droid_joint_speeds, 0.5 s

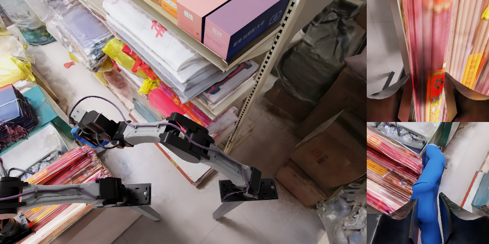R joints 69 140 105 8 1 1, 234 378 -1, 33 82 -46, 93 -37 0, 27. L joints 100 142 80 -13 -9 -26, -90 655 -204, -20 22 -95, 79 62 -2, 44. Camera -151 0 795, 47 -1 -88, -4 -100 -2

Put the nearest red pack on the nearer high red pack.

[0.00, 0.00, 0.00, 0.00, 0.00, 0.00, 1.00, -0.20, 0.18, 0.39, -0.24, -0.05, -0.19, 1.00]
